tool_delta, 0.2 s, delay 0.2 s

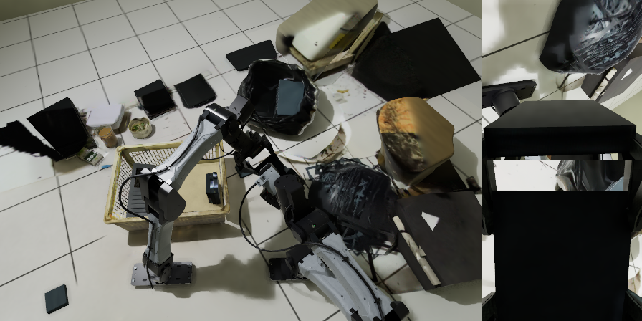R 100 735 412, -14 48 86, 72 -55 42, 76. L 61 709 450, 66 73 -21, 73 -53 43, 77. Camera 972, -2 84 55, 100 2 0

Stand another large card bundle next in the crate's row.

R501506489497501502522 L510499494499501503484
